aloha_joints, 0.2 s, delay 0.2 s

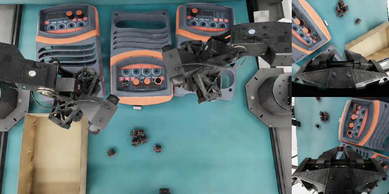R joints -10 -11 32 12 54 -27, 18 -130 147, -13 28 -95, 97 23 -6, 18. L joints -4 -5 28 -4 63 29, -34 143 125, -6 -8 -100, -85 53 1, 30. Camera -128 -12 675, 20 -2 -98, -2 -100 1
[-0.077, -0.093, 0.484, -0.064, 1.102, 0.514, 0.47, -0.170, -0.191, 0.556, 0.211, 0.945, -0.473, 0.29]

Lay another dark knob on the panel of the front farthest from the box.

[-0.245, 0.011, 0.367, -0.077, 1.104, 0.570, 0.49, -0.315, -0.221, 0.561, 0.159, 0.979, -0.370, 0.06]
